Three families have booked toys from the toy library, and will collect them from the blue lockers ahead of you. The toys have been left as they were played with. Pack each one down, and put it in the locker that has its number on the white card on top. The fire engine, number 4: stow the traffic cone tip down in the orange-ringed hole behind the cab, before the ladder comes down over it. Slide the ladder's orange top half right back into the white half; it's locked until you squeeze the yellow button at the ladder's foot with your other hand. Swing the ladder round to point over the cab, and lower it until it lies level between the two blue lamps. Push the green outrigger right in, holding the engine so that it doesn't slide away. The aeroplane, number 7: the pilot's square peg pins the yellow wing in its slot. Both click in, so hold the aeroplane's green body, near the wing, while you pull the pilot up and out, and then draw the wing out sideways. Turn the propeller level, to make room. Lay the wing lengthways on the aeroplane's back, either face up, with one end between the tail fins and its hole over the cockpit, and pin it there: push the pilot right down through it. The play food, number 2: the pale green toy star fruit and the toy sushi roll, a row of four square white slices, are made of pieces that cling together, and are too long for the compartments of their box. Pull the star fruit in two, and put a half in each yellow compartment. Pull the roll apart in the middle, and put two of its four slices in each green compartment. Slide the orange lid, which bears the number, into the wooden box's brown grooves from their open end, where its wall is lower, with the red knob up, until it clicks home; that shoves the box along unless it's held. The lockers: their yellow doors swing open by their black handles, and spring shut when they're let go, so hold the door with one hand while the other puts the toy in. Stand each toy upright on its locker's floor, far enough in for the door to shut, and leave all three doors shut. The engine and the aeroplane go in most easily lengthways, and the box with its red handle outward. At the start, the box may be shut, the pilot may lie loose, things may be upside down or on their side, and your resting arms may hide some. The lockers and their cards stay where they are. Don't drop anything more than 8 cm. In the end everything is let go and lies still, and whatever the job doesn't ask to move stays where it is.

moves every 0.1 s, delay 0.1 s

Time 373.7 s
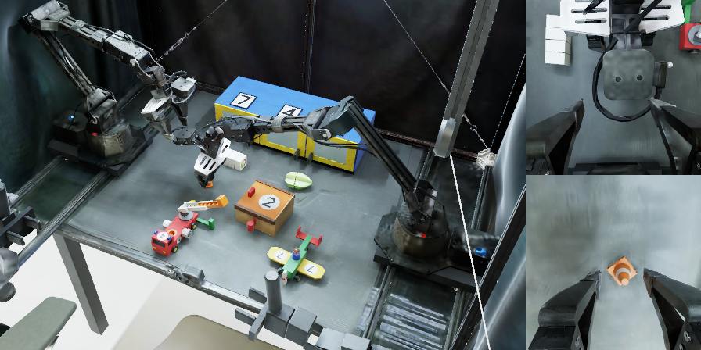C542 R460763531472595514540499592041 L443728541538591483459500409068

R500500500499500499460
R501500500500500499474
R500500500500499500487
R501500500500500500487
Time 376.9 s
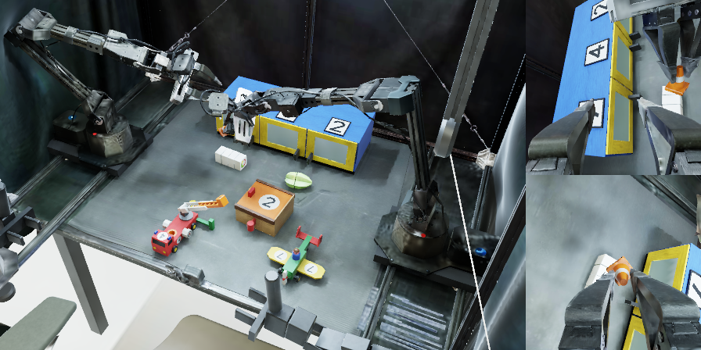C542 R474729549442570543504450587014 L471711566588547500471554421044

R507498511518488505490 L511500495508513487500
R507498509518488505490 L507502490507515488500
R508498504517488505490 L501507483505518491500
R509499501517487504490 L495511479503520493500
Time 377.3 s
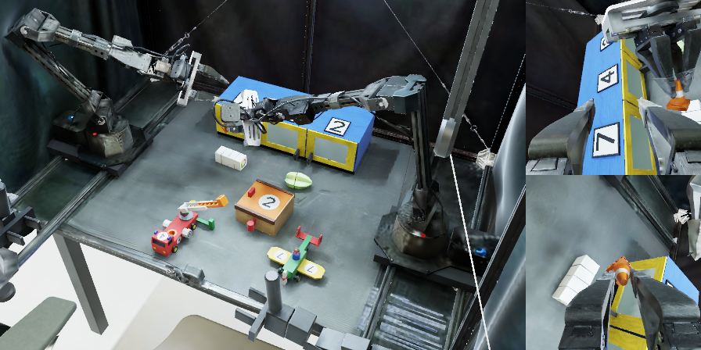C542 R476728552432556547494432573014 L476709564594532489470566431044

R510498497517487505490 L490516476502520496500
R510497494516488506490 L487520475500519498500
R512497491515488506490 L488523477498516498500
R512498487515487506490 L489524479497514498500
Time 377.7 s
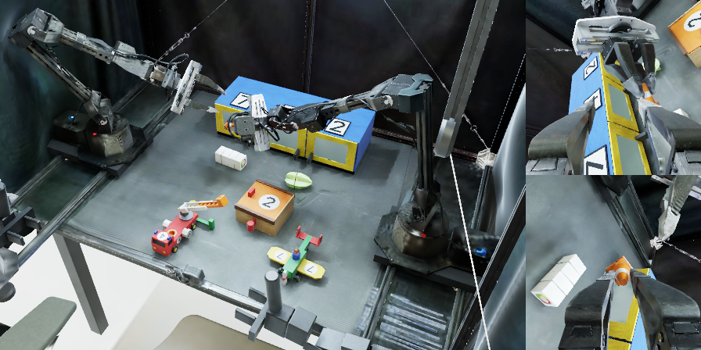C542 R479727549420540544487416552014 L473714554590526464457570443044

R511500485515487506490 L493526482495511496500
R511503483515488506490 L497527484494509495500
R508506483515489507490 L503531487493507492500
R506510485514490507490 L506532490492505491500
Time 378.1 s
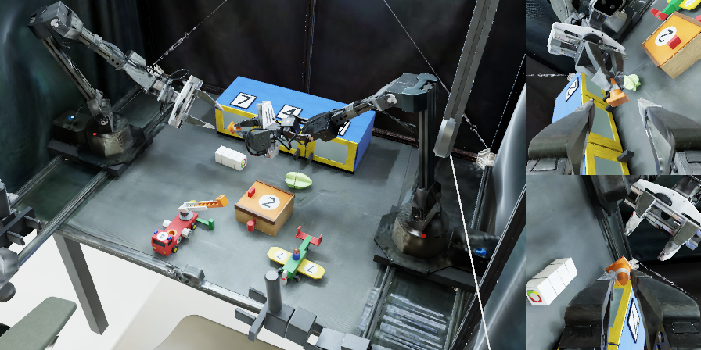C542 R481725544412527538486407533014 L472722548585519451454572448044

R505513491508493505490 L504523495493501493500
R503517494506495504490 L503519497494500494500
R501518495506496503490 L502518495495501494500
R501520495506496503490 L501518493496502495500
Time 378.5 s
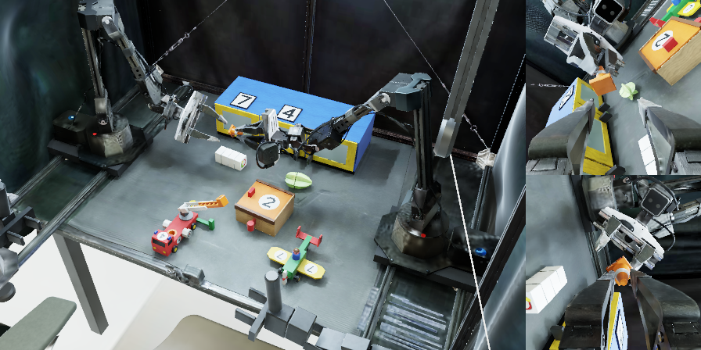C542 R482726540407514533491402517014 L474731545585508447459572445044

R501518496504497503490 L503512494496502495500
R502516498502498502490 L503507495497502495500
R502516497503498501490 L501503497499501497500
R502517497504498502490 L499499498
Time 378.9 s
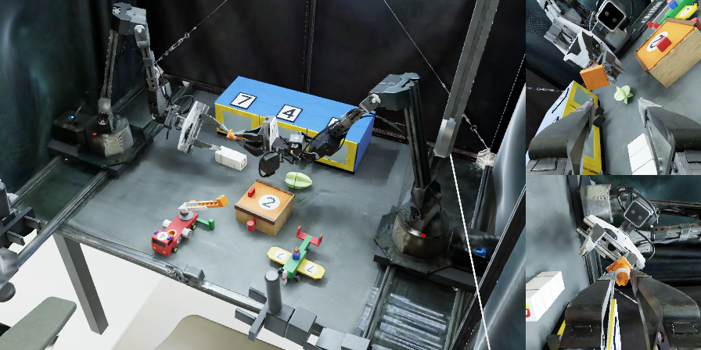C542 R481728538405507529495400509014 L475736544584502445461572443044

R501518497504497502490 L498497499
R501518497504497502490 L498497498
R501517497504497502490 L499496499
R501513498503498502490 L499497499
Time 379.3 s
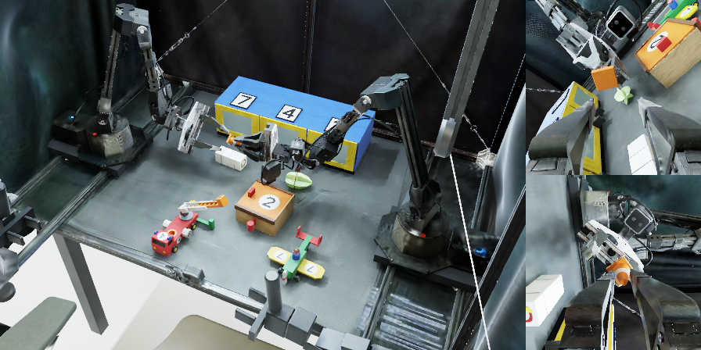C542 R481731537403502526498400501014 L475736543584501445461573443044

R501510500 L498498499
R501508503 L499498500
R501507503
R501507503
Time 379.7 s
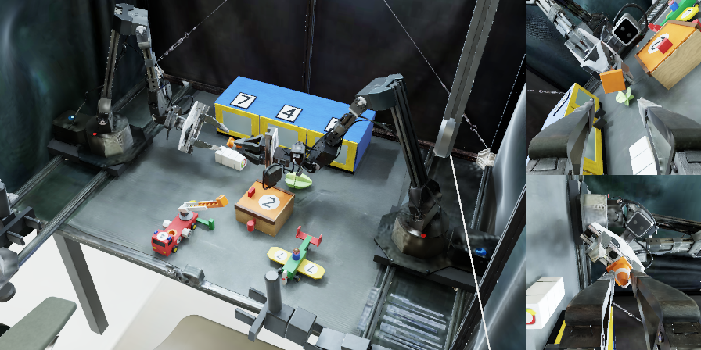C542 R481733536403499524500400498014 L475736543584501445462573443044

R501507502
R500503502
R500503501
L499502500
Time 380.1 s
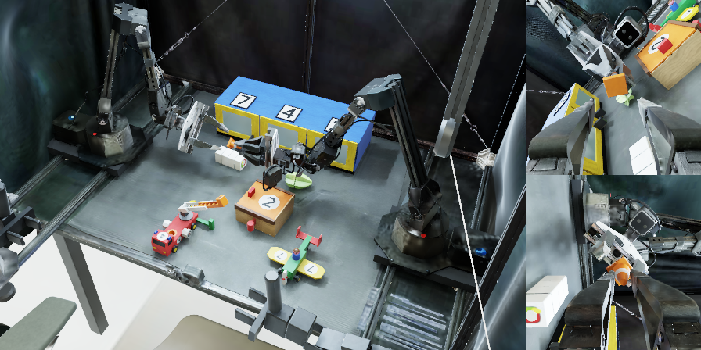C542 R481734536403500524500400498014 L475736543584501445462573443044

hold
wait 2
L504500496
L508500492
L510499490501500501500
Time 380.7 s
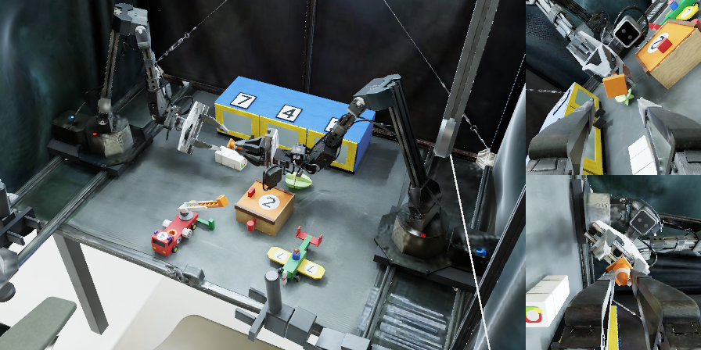C542 R481735537403500525499400499014 L475736543584502445462573443044

L510496492
L511495495
L511496496
L512495496
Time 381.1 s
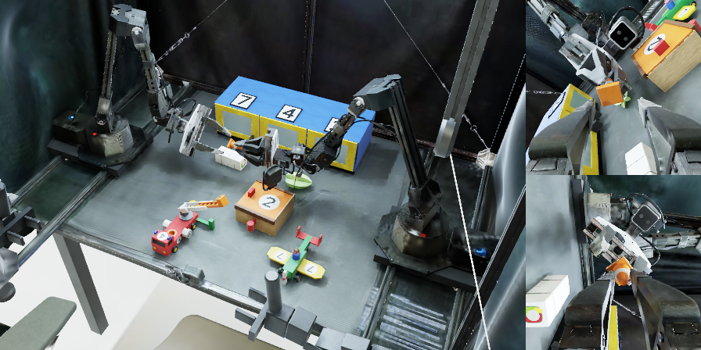C542 R481735537403500525499400499014 L477737540584504445460573444044

L512496495
L511497495
L509496498
L506497499
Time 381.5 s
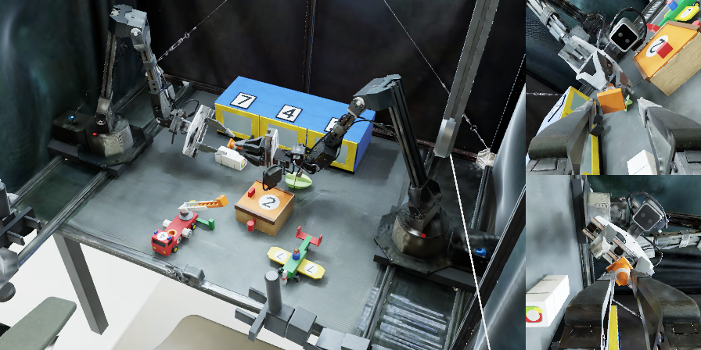C542 R481735537403500525500400499014 L479736538584503445461573445044

L504498500
L505498500
L505497500
L504498500
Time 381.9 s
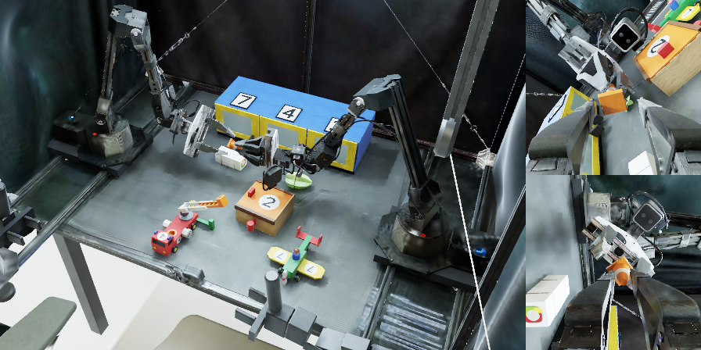C542 R481735537403500525500400499014 L480736538584503445461573444044

hold
hold
L501500499500500500460
L500500499500500500460
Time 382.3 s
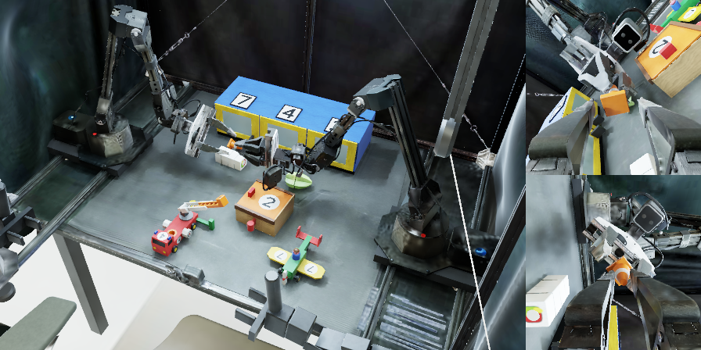C542 R481735537403500525500400499014 L481736538584502445461573444037

L500500500500500500470
L500500500500500500472
L500500500500500500472
L500500500500500500472
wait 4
R500499500500500500522
R500499500500500500522
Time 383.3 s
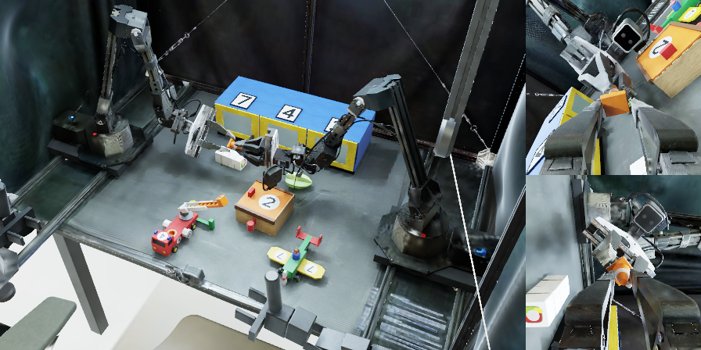C542 R481735537403500525499400499016 L481736538584502445461573444028

R500499500500500500517
hold
hold
hold
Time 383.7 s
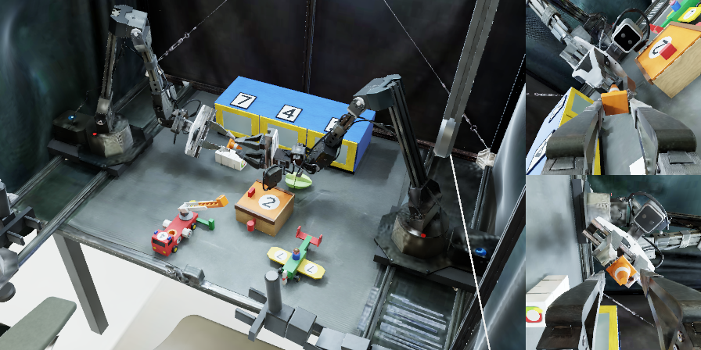C542 R481735537403500525499400499034 L481736538584502445461573444027

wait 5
R512497496499500500500 L492500504
R524495492 L484499508501500500490
R522485487493500497508 L476498502506501502490
R514474485488501495508 L474496496511502504490
R506476485490500495500 L477497492510503504490
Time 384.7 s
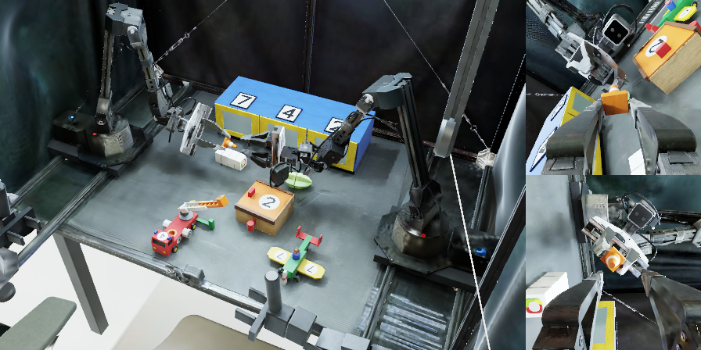C542 R486730534403502525499400504040 L477735539583505445460575447027

R501478482489500494500 L477498488511504505490
R498476479487500493500 L476499485513504505490
R497475480487500493500 L477499484513504505490
R496476478486501493500 L475500480514504506490
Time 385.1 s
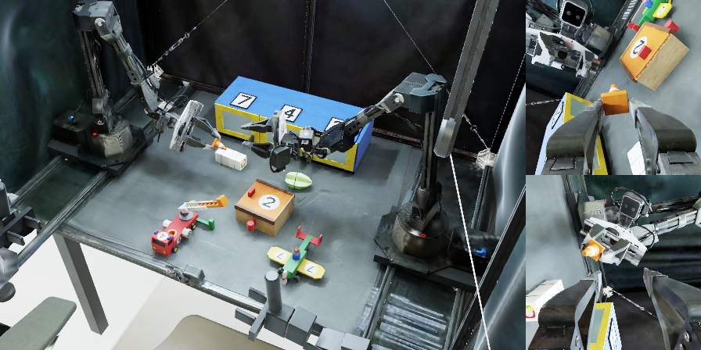C542 R486719529404511525494402520042 L470733535580517443456581461027

R494474478485502492500 L474501477517505507490
R492478476484503493500 L473502472518506508490
R491483476484503494500 L475504470518506508490
R491493475483505494500 L479503468518507509490
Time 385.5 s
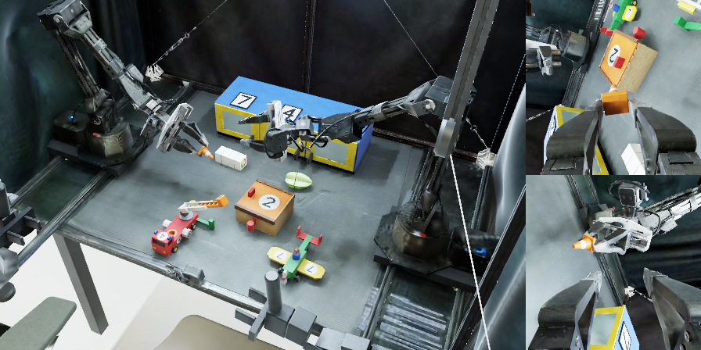C542 R484710521406524524487409541042 L461733527574534443448583482026

R490497475483506494500 L482501466517507509490
R489500474483507494500 L484500468516506511490
R490501475483508494500 L484500468514507514490
R493500483489505496500 L491499479508504510490
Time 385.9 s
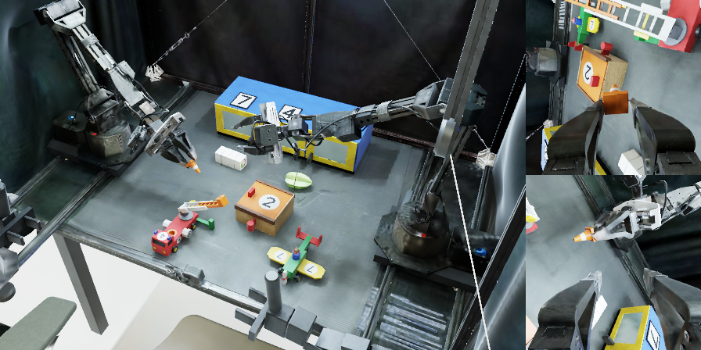C542 R482709513410535525486422560042 L454734515564555446438578507025

R495500492495502498500 L497498490503502505490
R497500499 L502498497
R497499501 L502498499
R498500501 L502499499
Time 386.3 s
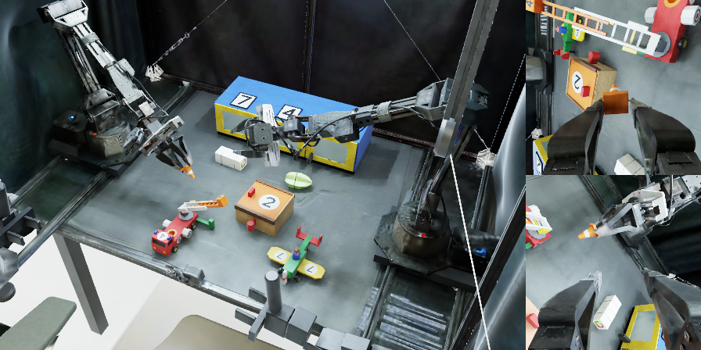C542 R481709509412540525486427567042 L452734512559562448434574512025

R498500501 L502498499
R498500501 L502499499
R499502501
R499502500
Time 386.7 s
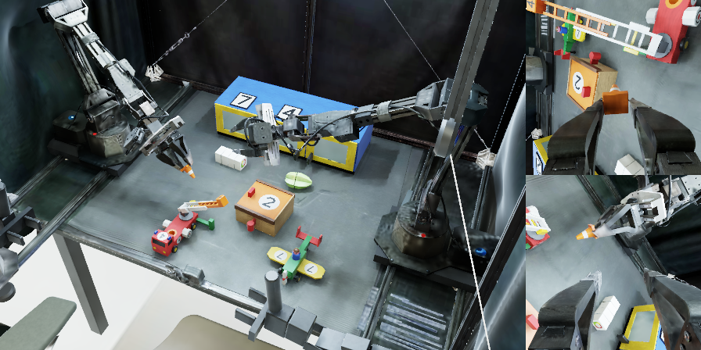C542 R480709510411539525486426566042 L452733512559561447433574512025

R499502500
hold
hold
hold
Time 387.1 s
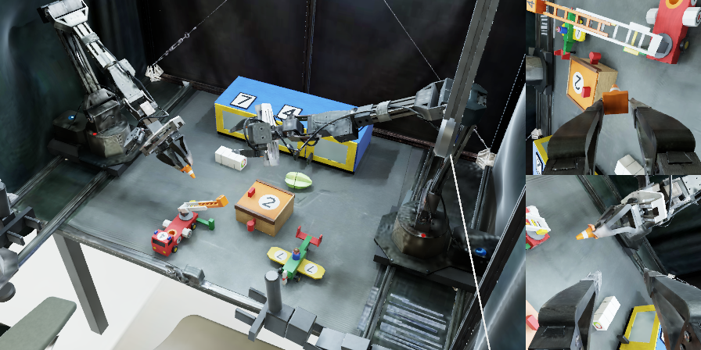C542 R480709510412539525486426566042 L452733512559561447433574512025

hold
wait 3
R494501497494504499500 L489500494501503507490
R488502493487509497500 L476500489502506514490
R485502487483511496500 L471501482505506519490
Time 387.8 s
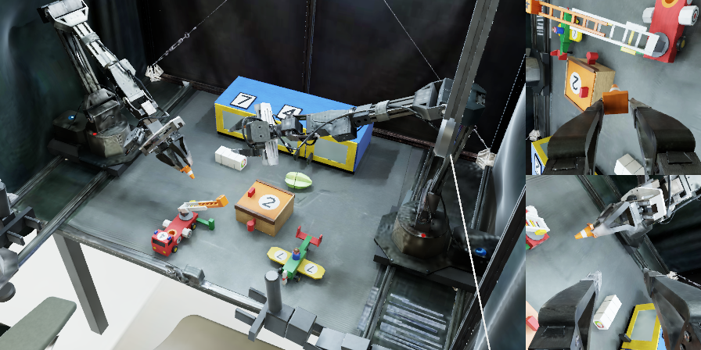C542 R479709510413541526488430570042 L451734511555565448431571515025

R485502483483511495500 L473499477507505520490
R486501480485511495500 L479500475512506518490
R487501480486511495500 L485502474515506517490
R489500479486512495500 L488502474516505516490
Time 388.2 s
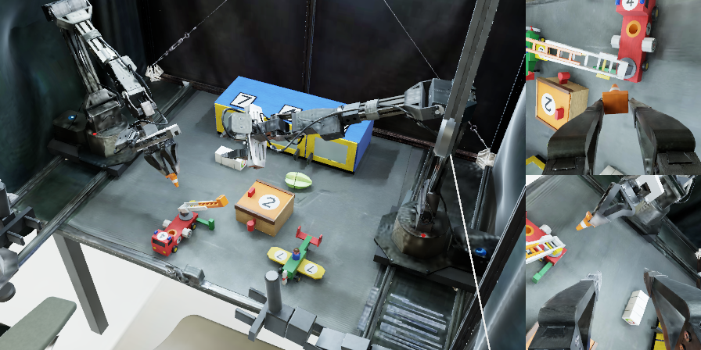C542 R474710505419552529497448585042 L443734504535581453418551526025

R490500478486512495500 L489500473516505516490
R492499476486513496500 L489499473516506516490
R493500474486513495500 L490499474516505515490
R495499472486513495500 L493504471517504514490
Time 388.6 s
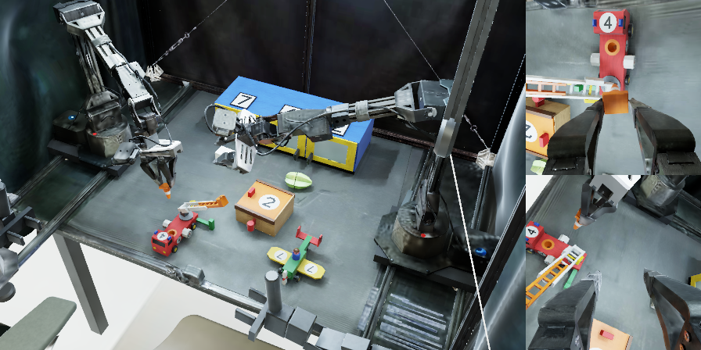C542 R470710497428562531512468594042 L439735493513595471412525541025

R497498470486513495500 L496510470518503512490
R499498472489511496500 L501517473517502508490
R500499476491509496500 L504518477514502504490
R501498481494507497500 L506516482511501502490
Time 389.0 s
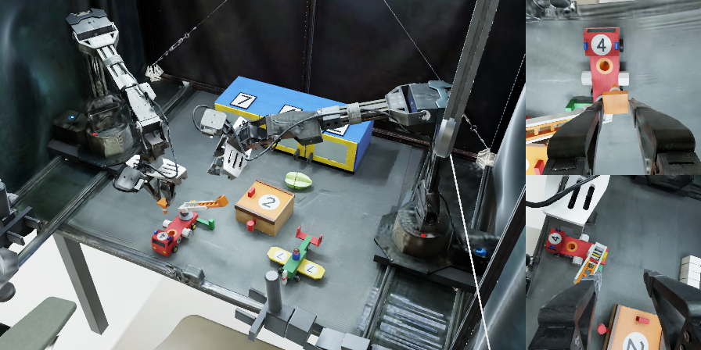C542 R469711489436570531525481595042 L440740485502599489411507546025

R500497485495505498500 L505512486508501501490
R500497489497503499500 L502506491505501500490
R501497489497503499500 L501504495
R502497488497504498500 L499504496501500500490
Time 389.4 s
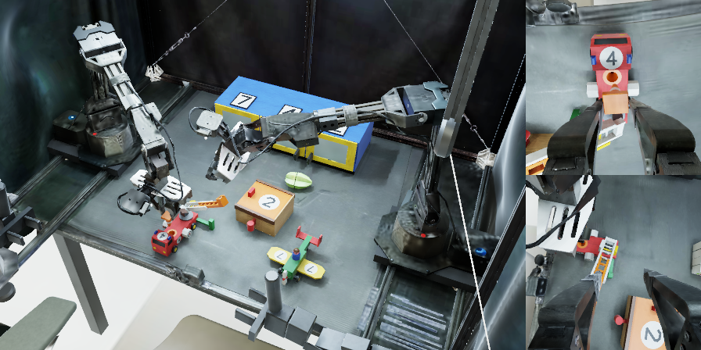C542 R469711485440574530531487594042 L442746480500600499412500547025

R502497487497503498500 L499504497
R502497488498503498500 L499503497
R501497489498503499500 L499502498500500499490
R502497489498502499500 L499502498
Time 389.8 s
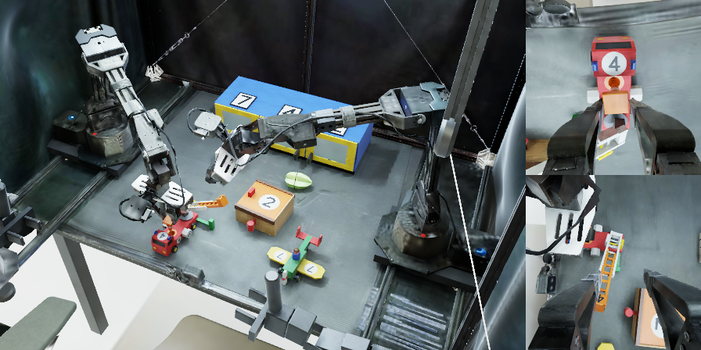C542 R470711481444577530537491592042 L442750479499600500412499547025

R501497490498502499500 L498503498501500499490
R501496492 L498501498
R501497495 L497498498
R500497497 L498495499
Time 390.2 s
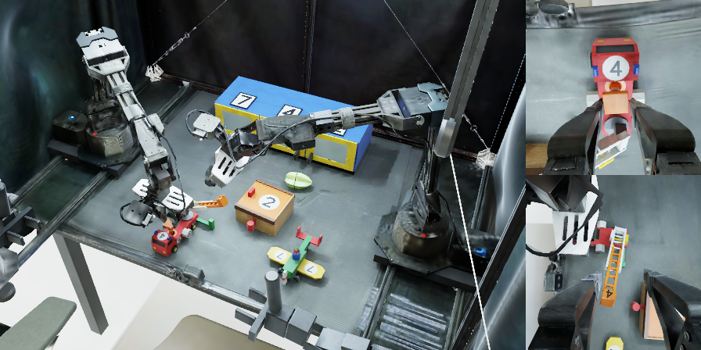C542 R470711479445578530540493592042 L442752479499600502412499547025

R500497498 L498495499
R500497498 L498494499
R500497498 L498494499
R500496499 L498494499
R500497499 L499494499
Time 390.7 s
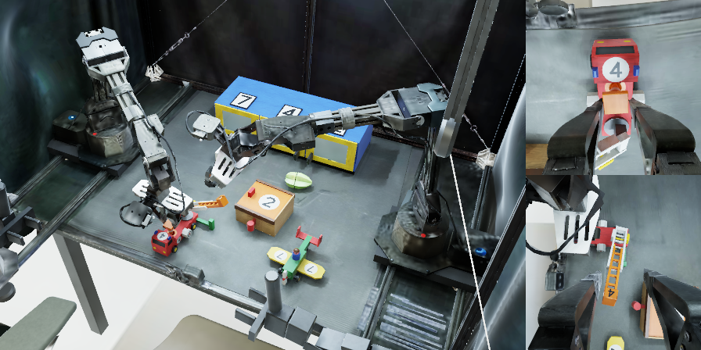C542 R470711478445578530539493592042 L442752479500600502412499547025

R500498500 L500494500
R500498500 L500496500
L500497500
R500498500
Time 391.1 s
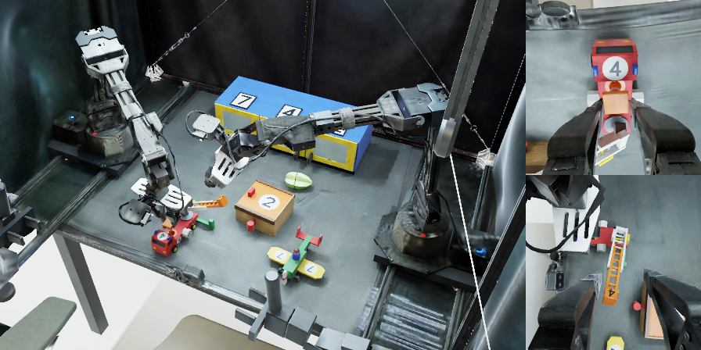C542 R470710478445578530539492592042 L442751479500600501412500547025

R501498500
hold
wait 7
L500504500497502502490
L501509502493503503490
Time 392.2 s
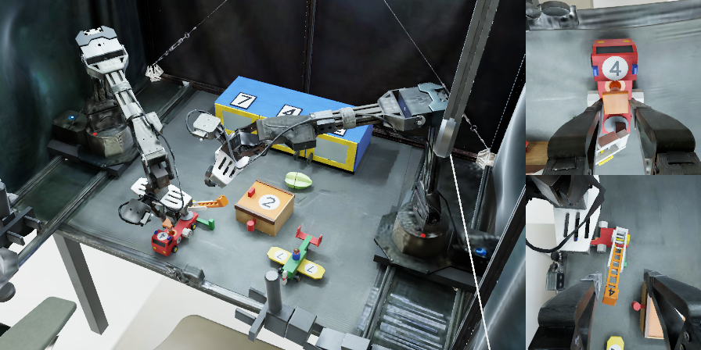C542 R470710478445578530539492592042 L442751479500600501412500547025

L501512503495502503490
L503512505
L502510505
L501512505
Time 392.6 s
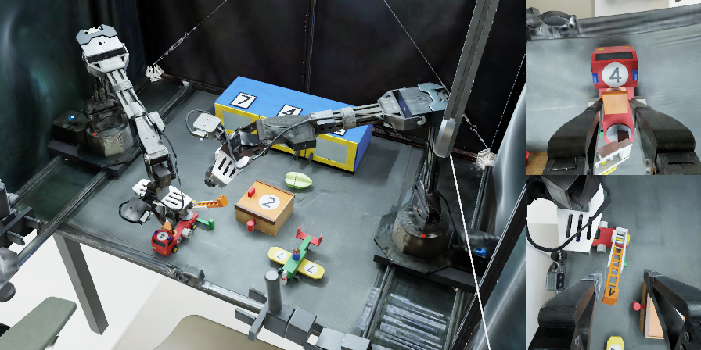C542 R470710478445578530539492592042 L442753478498600495413501550025

L501515505
L502516506
L502516507
L502517507
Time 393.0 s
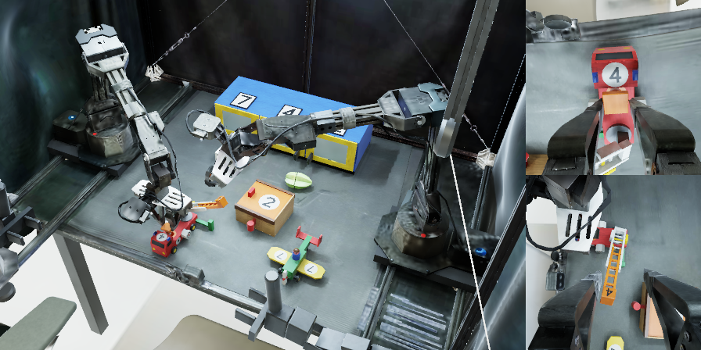C542 R470710478445578530539492592042 L441753477498600493413502549025

L503516508
L503516509503500501490
L502515508503500501490
L502515508503500501490
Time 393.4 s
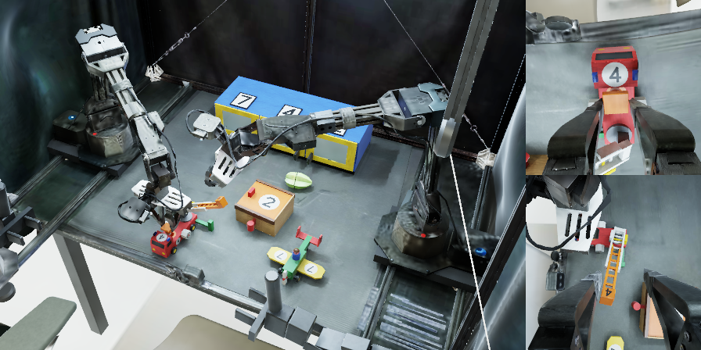C542 R470710478445578530539492592042 L441753477499600492413503549025

L503516509503500501490
L503516509503500501490
L503515508503500501490
L503515508503500501490
L502516508504500501490
L502515508504500501490
L502516508504500502490
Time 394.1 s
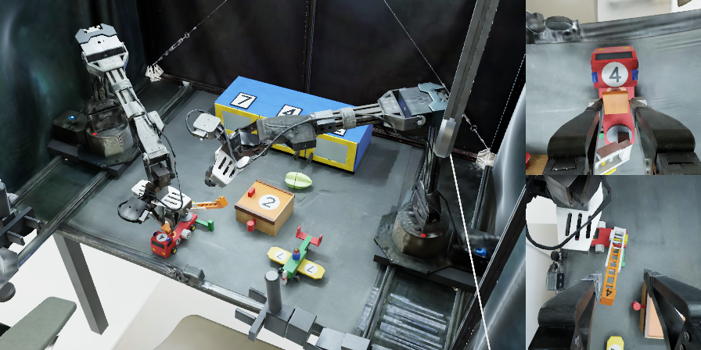C542 R470710478445578530539492592042 L441753477499600492413503550025

L502515509504499502490
L502515509503499502490
L502508508505499501490
L502501507507498501490
L500495505508498501490
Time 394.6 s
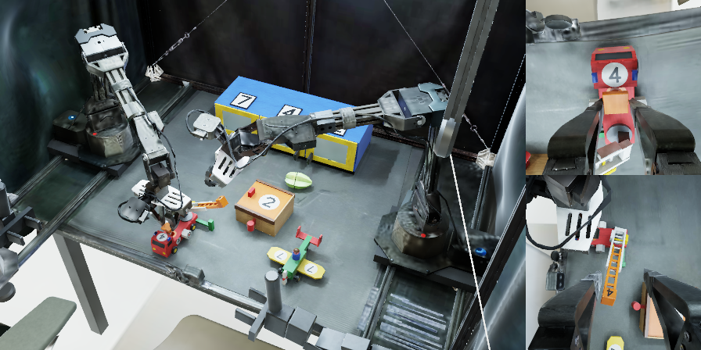C542 R470710478445578530539492592042 L442753478499600495413502549025

L500489501506498501490
L500492498504499500490
L501498498
L501502499
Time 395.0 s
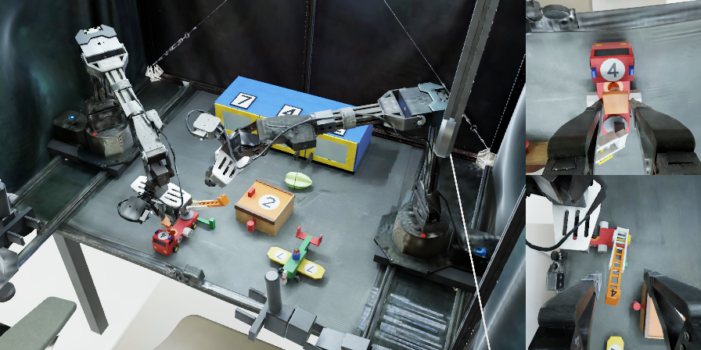C542 R470710478445578530539492592042 L441749479499600500412499548025

L501504500
L501504499
L501502499
hold
